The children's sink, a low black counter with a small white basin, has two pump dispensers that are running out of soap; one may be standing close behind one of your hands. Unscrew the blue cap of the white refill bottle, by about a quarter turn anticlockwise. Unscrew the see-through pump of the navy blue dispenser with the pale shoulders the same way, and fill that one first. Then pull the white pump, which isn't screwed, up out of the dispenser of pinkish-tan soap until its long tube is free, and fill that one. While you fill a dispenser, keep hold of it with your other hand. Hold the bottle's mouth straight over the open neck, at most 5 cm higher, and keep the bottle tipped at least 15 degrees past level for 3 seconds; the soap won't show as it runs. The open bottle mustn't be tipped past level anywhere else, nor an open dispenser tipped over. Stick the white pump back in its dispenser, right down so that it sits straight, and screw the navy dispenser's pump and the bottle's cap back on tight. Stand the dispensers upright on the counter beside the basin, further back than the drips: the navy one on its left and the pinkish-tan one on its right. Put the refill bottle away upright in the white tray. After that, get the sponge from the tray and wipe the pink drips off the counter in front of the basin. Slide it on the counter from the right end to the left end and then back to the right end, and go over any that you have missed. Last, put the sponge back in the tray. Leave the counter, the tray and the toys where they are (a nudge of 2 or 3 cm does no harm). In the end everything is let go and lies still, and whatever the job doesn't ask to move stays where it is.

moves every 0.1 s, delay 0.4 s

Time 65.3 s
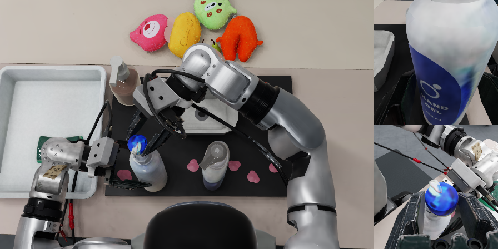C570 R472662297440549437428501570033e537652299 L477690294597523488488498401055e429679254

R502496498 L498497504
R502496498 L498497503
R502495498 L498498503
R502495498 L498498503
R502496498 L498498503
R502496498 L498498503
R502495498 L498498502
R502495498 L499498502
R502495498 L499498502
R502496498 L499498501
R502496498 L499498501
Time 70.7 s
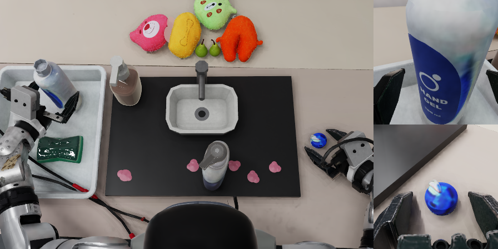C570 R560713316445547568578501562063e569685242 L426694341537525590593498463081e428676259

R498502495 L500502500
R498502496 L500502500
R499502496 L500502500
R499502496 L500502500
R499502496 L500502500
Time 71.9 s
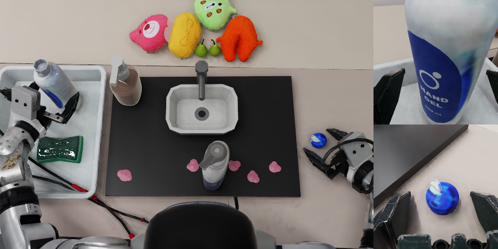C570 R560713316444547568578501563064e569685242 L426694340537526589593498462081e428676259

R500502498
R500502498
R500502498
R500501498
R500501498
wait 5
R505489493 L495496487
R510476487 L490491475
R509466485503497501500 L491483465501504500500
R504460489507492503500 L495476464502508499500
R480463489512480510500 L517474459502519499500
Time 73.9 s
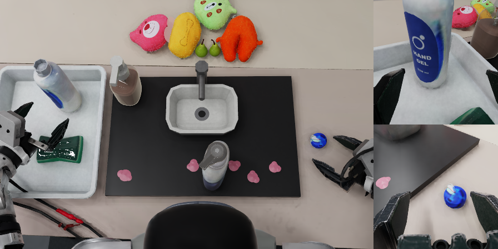C570 R556699307426537556561504579064e572681240 L428689321552529580584497446081e424670246

R437492492501456502505e501492554 L575496477495529505500
R449496494500458492500 L573496473495520505500
R469500496500468489500 L572493469496512503500
R484502496500477490500 L571490467497508502500
R495503497500489495500 L566491467498506501500
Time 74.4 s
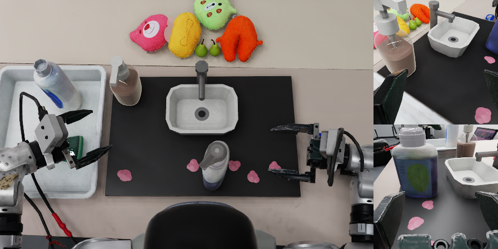C570 R526690303401511499499501600076e569683256 L459683311586533540542500409075e422666247

R497500499500495499500 L561493467497504501500e503507523
R498498501 L547497473496503500500
R499495504503500501500 L534501476495502501500
R499494505504501501500e503491504 L517505486495501501500
R499494505504501501500e503491504 L507505492496500501500
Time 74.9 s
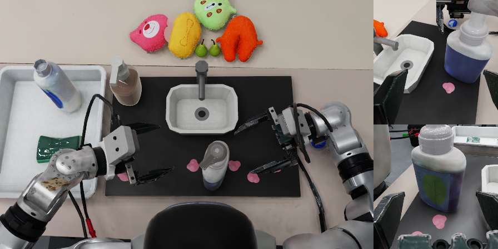C570 R519691301409524466466505594076e571675272 L489677299589536529530502405075e421664252

R499495504503500502500 L501505497497499500500
R498495504503500502500 L500503498
R499494505503500502500 L500502498
R498494504504500502500
R498494505504500502500
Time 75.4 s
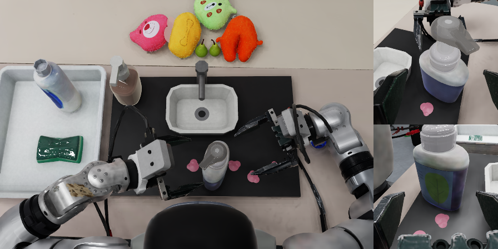C570 R519691301409524466466505594076e572673272 L498676294589538526528500404075e423667259

R498494505504500501500
R498494505503500501500
R499494505503501501500
R499494505503501501500
R499494504504500501500
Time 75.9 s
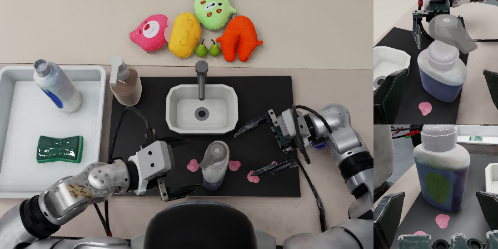C570 R519691301409524466466505594076e572673272 L498677294589538526528499404075e423667258

R499494504503500501500
R499495504503500501500
R499495505503501501500 L513505504500501500500
R499495505504501501500 L525510508
R499494505503500502500 L528515509498502502500
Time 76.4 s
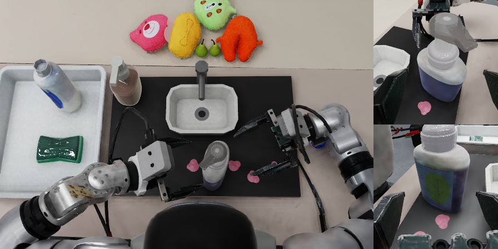C570 R519691301409524466466505594076e572673272 L498677293589538526528499404075e424668260

R499494504503500501500 L523520508496501503500
R499495505503501501500 L512515505497500503500
R498494505504501501500 L504510503499499503500
R499494505504500501500 L499505502500499503460
R499495504503500501500 L500502502500500502460
R499495504503500501500 L500501501500501501465
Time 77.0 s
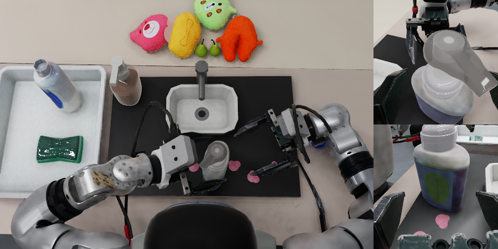C570 R519691301409524466466505594076e572673272 L509680296590536523526498403075e430674269

R499495505503500501500 L500501500500501501484
R499495505503501501500 L500501501500500501485
R499495505504501501500 L500501500500500501485
R499494504504500502500
R499495504503500501500
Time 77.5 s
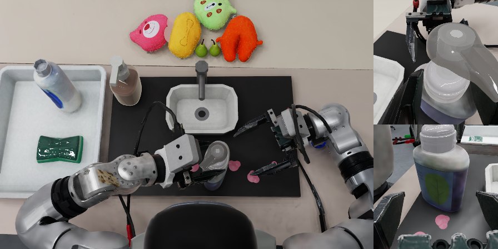C570 R519691301409524466466505594076e572673272 L509681297590538524527498404042e431674270

R499495505503500501500 L500492499500507501490
R499495505503501501500 L500484498500514501490
R499495505503501501500 L500482497500527499490
R498494504503500502500 L500487497500535499490
R499494504503500501500 L498495500501540499490
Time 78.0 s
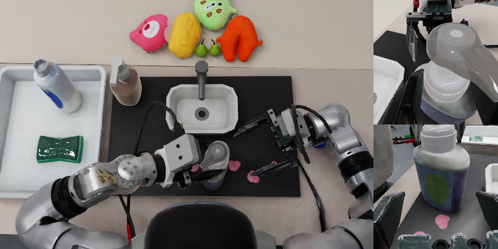C570 R519691301409524466466505594076e572673272 L508681297589539522525499403042e431673272

R499495504503500501500 L497501500501541500490
R499495505503501501500 L495506501500539500490
R499494505504501501500 L493508502501537500490
R499494504504500502500 L493509503501529501490
R499495504503500501500 L493508503502522501490
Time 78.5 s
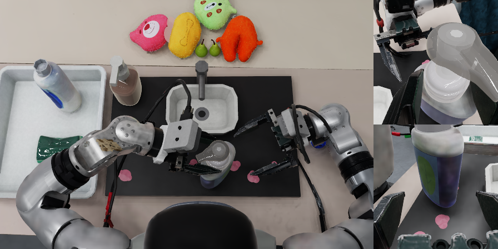C570 R519691301409524466466505594076e572673272 L509676295589537474473498404042e434668280

R499495505503500501500 L495510503502512501490
R499495505503501501500 L497512503502505500490e501494504
R499495505503501502500 L499507502e497492502
R498494504503500502500 L500503501
R498494504503500502500 L500502502
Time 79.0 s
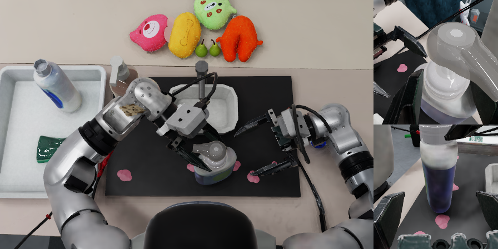C570 R519691301409524466466505594076e572673272 L507680295571536440436497423042e443668288

R498494505503500501500 L499502503
R498495505504500501500 L499502503
R498495504504500501500 L499502503
R499495504504501501500 L499502502
R499495504503500501500 L499502503
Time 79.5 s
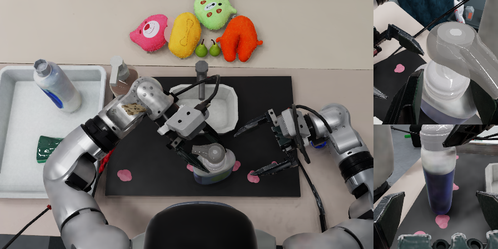C570 R519691301409524466466505594076e572673272 L506681295570536438434499425042e443667289

R499495505503500501500 L499502503
R499495505503501501500 L499502503
R498494505504501502500 L499502503
R498494504504500502500 L499502503
R499495505504500501500 L499502503
R499495505503500501500 L499502502
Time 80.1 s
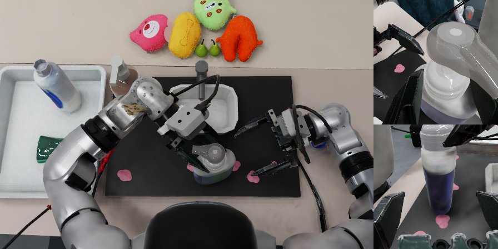C570 R519691301409524466466505594076e572673272 L506681295570535438434499425042e443667289

R488497501503500501500 L499502502
R476498497503500501500 L499502503
R468500493504499501500 L499502503
R467501491503499501500 L499502503
R471501493503499501500 L499502503e497490503
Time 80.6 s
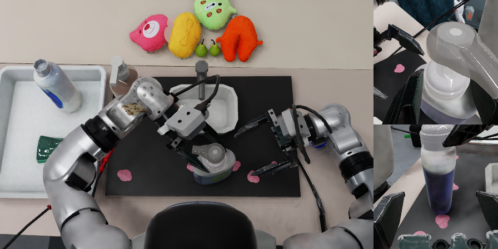C570 R518691301409523466466505594076e572673272 L506681295570535438434499425042e443667289

R475500494503500501500 L499502503e497489503
R485499498503500500500 L499502502
R492497501503500501500e500496505 L499502502
R496496503503500501460 L499502503
R497494504503500502460 L499502503
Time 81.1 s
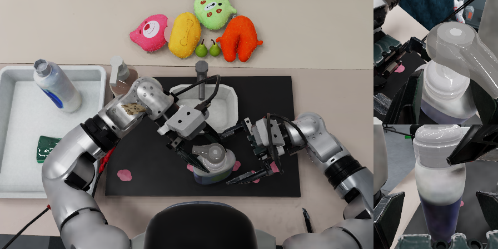C570 R506693297409523466466505594076e570675272 L506681295570536438434499425042e443666290

R498494504503500502466 L499502503
R499494504503500502484 L499502503
R498494504503500502484 L499502503
R498494504503500502484 L499502503
R498494504503500501490 L499502502
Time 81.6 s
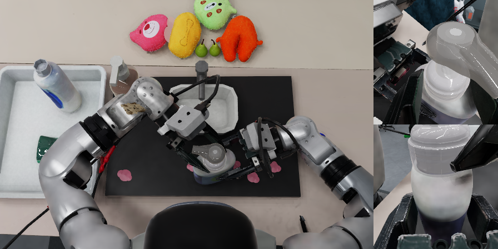C570 R504694296409524466466505594045e571675272 L506681295570535438434499425042e442664290

R499494504503500501490 L499502503
R499494504503500502490 L499502503
R498494504503500502490 L499502503
R498494504503507501490 L499502503500493502490
R498494504503515501490 L500501503500486502490
R498493505503523501490 L501501504500479501490
R498493506503527501490 L500500506499475502490
R498492507504531501490 L500500507500472502490e476491481
R498492507505532501490 L500500507500471502490e477490480
R498491506505531500490 L500500505500472502490
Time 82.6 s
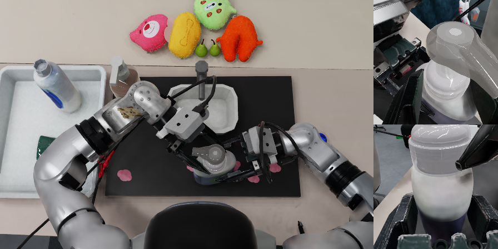C570 R504694295405524479480505598045e574673268 L507681294577535446443500418042e439664287

R498491506505530500490 L500500505500473502490
R498491505505526500490 L500499506500476502490
R498491505505523500490 L499500505500479501490
R498491504505513500490 L499500504500487501490
R497491502504505501490 L498500503500494501490
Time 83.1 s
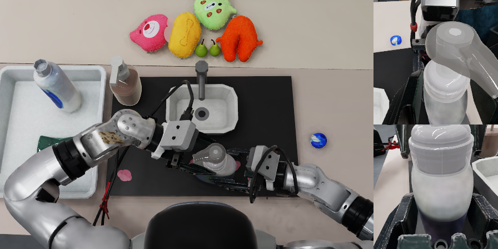C570 R504694297407526526529506596045e579670257 L507681296591536481480499402042e430662279

R497492502504500502490 L498491503
R497492501504499503490 L498481502
R497492501504500502490 L498476502
R497492502503500502490 L499477503
R497492501503500502490 L499486503
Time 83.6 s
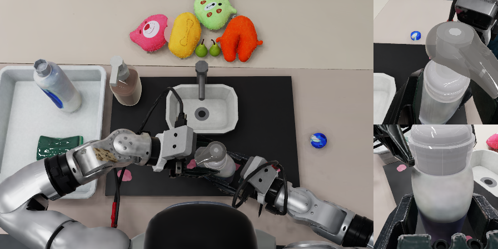C570 R504694298415528545548504588045e580669253 L508680296593536497498498400042e427660276

R497492501503499503490 L500492501
R497492501503499503490 L499497501
R497492502503500503490 L499497502
R497492502503500502490 L499497502
R497492501503500502490 L499497502
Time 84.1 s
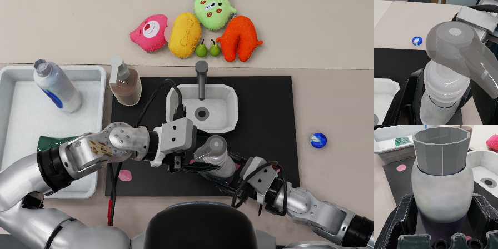C570 R504694298415527545548503588045e580670253 L507673297593538498499497400042e427656277

R497492501503499502490 L499497502
R497492501503499503490 L499497502
R498493501503500503490 L499497502
R498493502503500503490 L499497502
R498492502503500502490 L500497502
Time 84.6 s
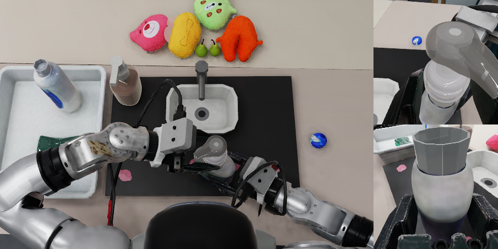C570 R504694298415527545548503588045e580670253 L507673297593538498499497400042e427656277

R497492502503499502490 L500497502
R497492501503499502490 L500498501
R497492501503499503490
R497492502503500503490
R497492502503500502490
